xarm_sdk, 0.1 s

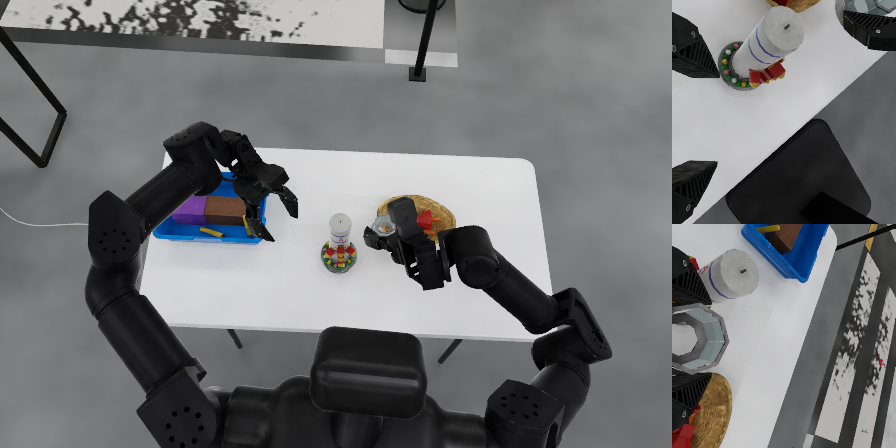R 477 -44 279, 61 36 -71, 51 -86 1, 64. L 451 197 277, -28 -40 -87, -82 57 0, 77. Camera -26 35 1298, 44 3 -90, 9 -100 1
right.set_servo_cartesian([477.3, -44.3, 278.6, 179.4, -44.9, 31.0])
right.set_gripper_position(501)
left.set_servo_cartesian([450.5, 196.6, 276.8, 179.8, -29.1, -124.7])
left.set_gripper_position(608)

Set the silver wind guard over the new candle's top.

right.set_servo_cartesian([484.6, -15.3, 290.0, 178.5, -45.2, 30.2])
right.set_gripper_position(386)
left.set_servo_cartesian([450.5, 196.7, 276.7, 179.8, -29.1, -124.7])
left.set_gripper_position(617)
